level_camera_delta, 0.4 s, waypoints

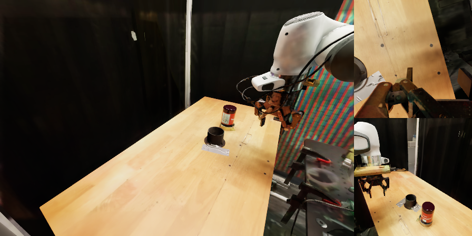R 351 300 449, 14 99 10, 59 -1 -81, 66. Camera 472, 0 49 87, 100 1 0

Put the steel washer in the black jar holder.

R516547364519532463483
